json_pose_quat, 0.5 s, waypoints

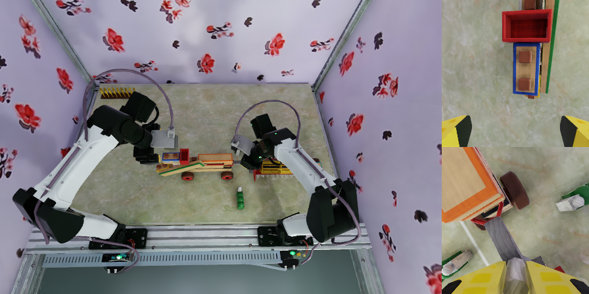R 256 -164 114, 14 34 -93, 88 -47 -4, 15. L 256 145 225, 20 -24 -95, -98 -2 -20, 70. Camera -121 -44 912, 48 -3 -88, -2 -100 2
{"right": {"position": [0.256, -0.164, 0.114], "rotation": [0.114, -0.845, -0.500, -0.150], "gripper": 0.015}, "left": {"position": [0.256, 0.145, 0.225], "rotation": [0.013, 0.696, -0.700, 0.158], "gripper": 0.070}}

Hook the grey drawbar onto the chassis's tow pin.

{"right": {"position": [0.261, -0.160, 0.115], "rotation": [0.114, -0.846, -0.496, -0.156], "gripper": 0.000}, "left": {"rotation": [0.013, 0.697, -0.700, 0.157]}}
